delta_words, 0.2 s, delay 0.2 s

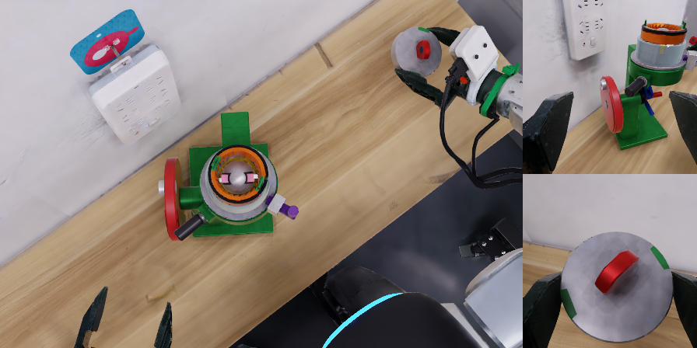R 221 906 366, -75 34 57, 62 3 79, 71. L -146 806 15, 26 5 97, 97 0 -26, 70. Camera 1050, 0 98 21, 100 0 0

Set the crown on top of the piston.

R left 49 up 32 near 5 tipaway 2 ccw 14 tipleft 1 close 12 L right 0 open 1
